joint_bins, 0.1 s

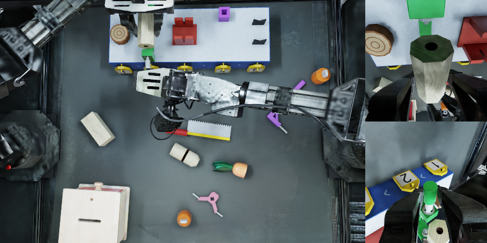R joints -15 24 -3 -11 32 -93, 170 94 117, 24 56 -79, -3 82 57, 18. L joints 43 33 -32 -12 98 -48, 279 96 145, -27 0 -96, -1 -100 0, 40. Camera -5 -37 868, 8 6 -99, 0 -100 -6

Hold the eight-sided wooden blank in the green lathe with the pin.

128 128 128 128 128 128 21 128 128 131 128 125 128 119
